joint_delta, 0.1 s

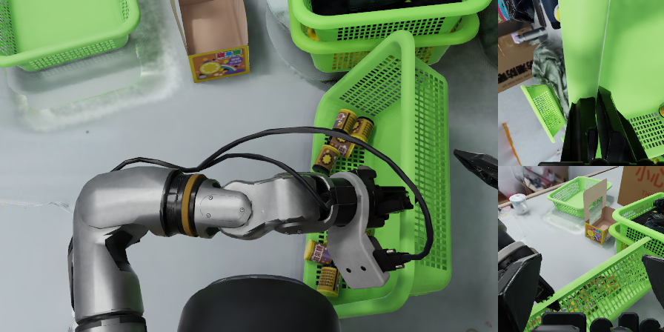R joints -27 -86 -38 -1 61 67 69, 258 -203 367, 58 74 -34, 78 -62 -3, 78. L joints -93 29 -65 -21 11 14 -50, 230 -152 238, 22 -80 -55, 8 58 -81, 3. Camera 7 3 862, 39 4 -92, 2 -100 -3

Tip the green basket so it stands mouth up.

R500500500500500500500501 L441486490522465499414497
